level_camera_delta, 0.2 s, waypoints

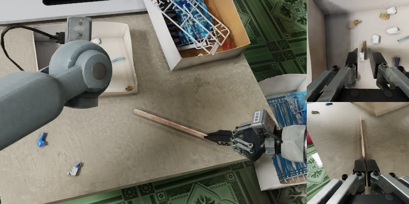R 314 841 459, -83 50 24, 28 0 96, 3. L 0 830 590, -6 81 58, 99 0 10, 19. Camera 855, 19 83 53, 98 -22 0

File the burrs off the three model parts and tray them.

R500500500499500500497 L501492500500501500501
